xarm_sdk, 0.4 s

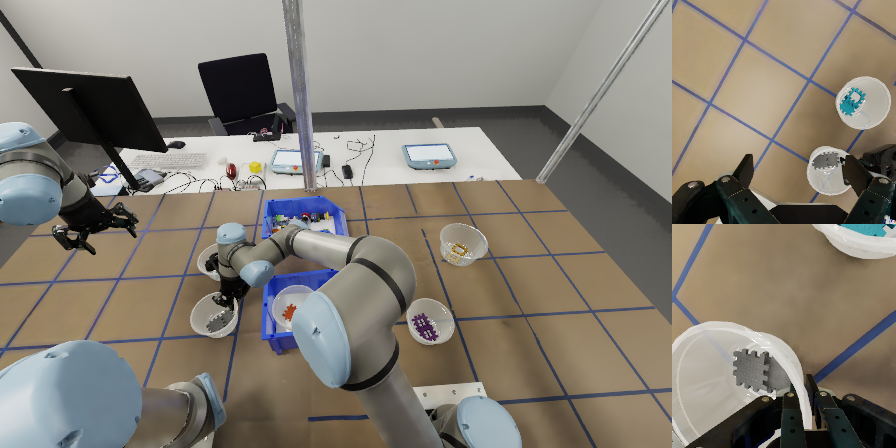R 392 252 42, -20 21 -96, 67 -68 -29, 12. L 425 472 348, 4 2 -100, 52 -85 0, 90. Camera -48 -67 901, 67 -4 -74, -6 -100 0
right.set_servo_cartesian([391.6, 251.9, 41.7, -163.0, -0.1, 44.3])
right.set_gripper_position(116)
left.set_servo_cartesian([425.5, 471.8, 348.3, 179.8, -2.7, 31.6])
left.set_gripper_position(850)

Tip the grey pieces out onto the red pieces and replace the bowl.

right.set_servo_cartesian([390.6, 252.0, 39.5, -163.0, 0.0, 44.4])
right.set_gripper_position(111)
left.set_servo_cartesian([425.4, 471.8, 348.5, 179.8, -2.7, 31.6])
